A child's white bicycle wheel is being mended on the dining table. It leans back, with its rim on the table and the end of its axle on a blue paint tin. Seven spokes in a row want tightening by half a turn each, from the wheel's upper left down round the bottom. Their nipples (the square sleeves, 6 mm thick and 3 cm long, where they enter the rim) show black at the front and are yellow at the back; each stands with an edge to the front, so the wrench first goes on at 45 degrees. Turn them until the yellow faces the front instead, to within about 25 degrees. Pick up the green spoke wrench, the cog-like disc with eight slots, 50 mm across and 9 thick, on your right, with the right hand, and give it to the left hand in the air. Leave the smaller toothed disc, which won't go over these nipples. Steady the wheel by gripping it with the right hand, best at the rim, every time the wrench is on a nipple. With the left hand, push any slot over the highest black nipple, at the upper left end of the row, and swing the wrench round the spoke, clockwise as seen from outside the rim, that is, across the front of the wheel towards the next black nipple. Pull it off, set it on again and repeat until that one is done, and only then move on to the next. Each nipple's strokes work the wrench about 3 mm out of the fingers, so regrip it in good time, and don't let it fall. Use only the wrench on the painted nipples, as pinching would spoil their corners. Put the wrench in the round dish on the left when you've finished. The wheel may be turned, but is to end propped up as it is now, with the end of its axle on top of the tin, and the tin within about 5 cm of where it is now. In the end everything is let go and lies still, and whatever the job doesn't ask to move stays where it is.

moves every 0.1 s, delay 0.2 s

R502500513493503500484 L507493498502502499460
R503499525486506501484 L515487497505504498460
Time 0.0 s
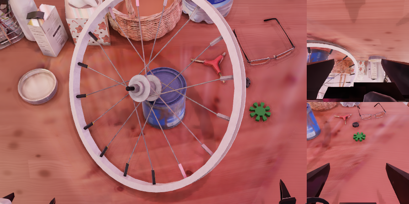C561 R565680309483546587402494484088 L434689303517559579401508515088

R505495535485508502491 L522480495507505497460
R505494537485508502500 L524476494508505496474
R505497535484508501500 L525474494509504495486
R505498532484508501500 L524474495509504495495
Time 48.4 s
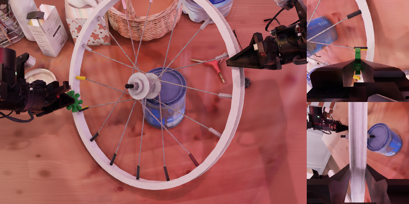C561 R530643351417556509447429455022 L448688359556576533419558505009

L501504499488508501491
L502504499485511501491
L502504497489508500491
L501504493494504500491
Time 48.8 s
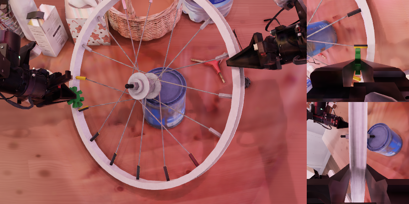C561 R530643351417556509447429455022 L448689362558579518419558505009

L501500496
hold
hold
hold
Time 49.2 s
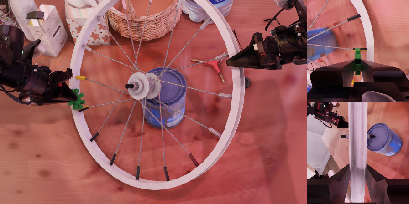C561 R530643351417556509447429455022 L448690360559580509419558505009

L504505498
L507509496
L506508496505495500491
L504504497512491500491
L501499500517487499491
L500498500518486499491
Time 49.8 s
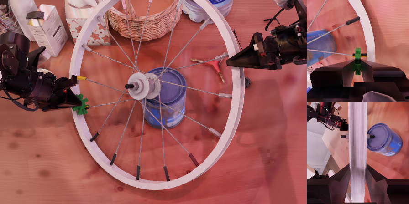C561 R530643351417556509447429455022 L450693359559580514419559506009

L499498501518485499491
L498498501518485499491
L499498501518485499491
L499498501519485499491
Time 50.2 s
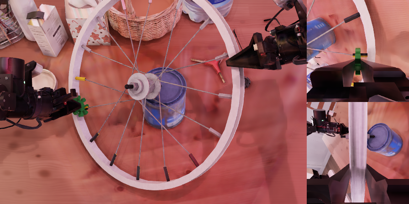C561 R530643351417555509447429455022 L450693357555573540419558506009

L499498501519485499491
L499499500519485499491
L499499500519485499491
L499498500519484498491
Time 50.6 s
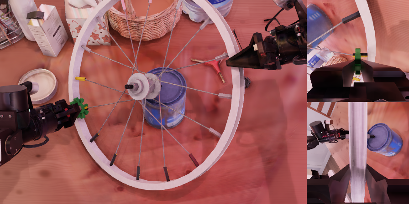C561 R530643351417555509447429455022 L450693356547560565419558506009

L499499500519484498491
L499499500519485498491
L496494499506494499491
L492490498492504500491
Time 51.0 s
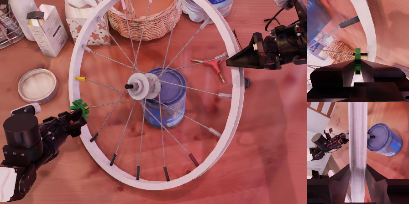C561 R530643351417556510447428455022 L451694356535542584418557506009

L491487496484511500491
L488486496483512502491
L491492496482512502491
L495499494481512502491
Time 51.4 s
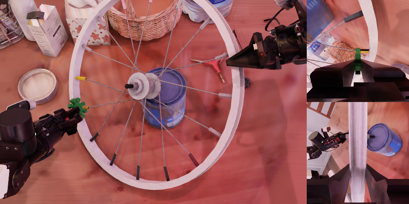C561 R530643351417556510447428455022 L449690355541548578419559506009

L498504494480513502491
L499504495481513503491
L500505495481513502491
L500505495482513502491
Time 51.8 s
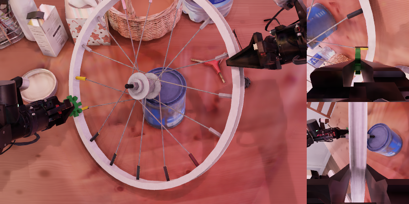C561 R530643351417556510447428455022 L448688355551565557419559505009

L500505496481513502491
L501505496481513502491
L502505495481513501491
L501506494481514501491
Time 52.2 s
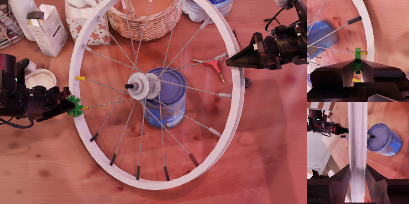C561 R530643351417556510447428455022 L448689355557576532419558505009

L500504494487509501491
L500502493494504501491
L499500496
hold
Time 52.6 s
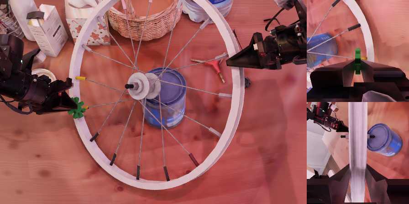C561 R530643351417555510447429455022 L449690355559580509419559505009

hold
L502504502
L505507505
L506509505506495500491
L504508503512490500491
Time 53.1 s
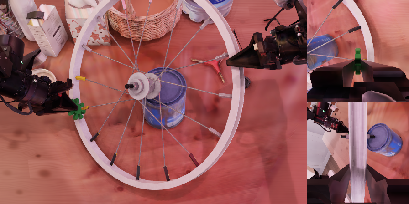C561 R530643351417555510447429455022 L449691354559580508419559505009

L502504502516487499491
L500502502517486500491
L500502502518485499491
L500501502518485499491
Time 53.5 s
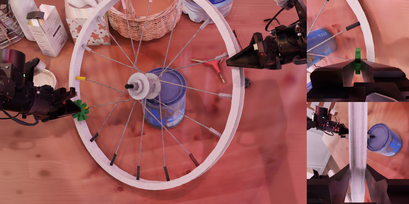C561 R530643351417555510447429455022 L450693355558577527419559506009

L500501502518485499491
L500501502518485499491
L500502502518484499491
L500501502519484499491
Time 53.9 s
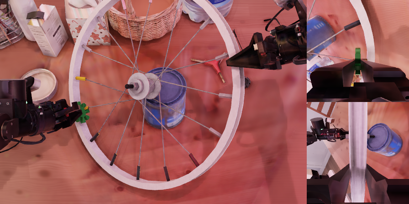C561 R530643351417555509447429455022 L451694354552567553419559506009

L500501502519484499491
L500501503519484499491
L499501503519485499491
L499501502519485498491
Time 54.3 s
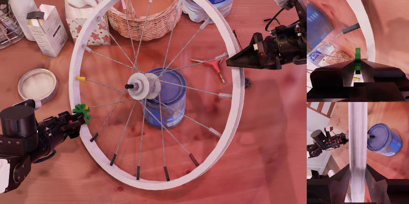C561 R530643351417556509447428455022 L452695353542551575419558505009

L497498498506494499491
L495495494492503500491
L495494488483511501491
L493493485482512501491
